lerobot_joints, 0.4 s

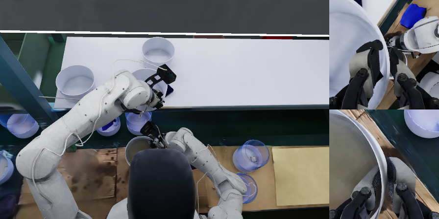R joints -45 -61 45 -107 -36 0 73, 436 -8 189, 31 57 -76, 80 -58 -11, 7. L joints -49 -70 5 -75 -34 4 -73, 457 -42 563, 32 -45 -83, -81 -59 0, 9. Camera -7 26 1354, 47 -9 -88, -6 -100 7
{"right_j1.pos": -44.6, "right_j2.pos": -60.9, "right_j3.pos": 45.5, "right_j4.pos": -106.7, "right_j5.pos": -35.7, "right_j6.pos": -0.1, "right_j7.pos": 72.7, "right_grip.pos": 6, "left_j1.pos": -48.9, "left_j2.pos": -70.2, "left_j3.pos": 5.0, "left_j4.pos": -74.6, "left_j5.pos": -34.3, "left_j6.pos": 4.0, "left_j7.pos": -73.1, "left_grip.pos": 7}

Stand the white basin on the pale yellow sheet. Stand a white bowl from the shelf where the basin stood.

{"right_j1.pos": -46.5, "right_j2.pos": -49.5, "right_j3.pos": 50.7, "right_j4.pos": -112.3, "right_j5.pos": -27.9, "right_j6.pos": -2.6, "right_j7.pos": 72.3, "right_grip.pos": 0, "left_j1.pos": -50.2, "left_j2.pos": -64.9, "left_j3.pos": 2.8, "left_j4.pos": -88.1, "left_j5.pos": -35.9, "left_j6.pos": 8.1, "left_j7.pos": -70.1, "left_grip.pos": 0}
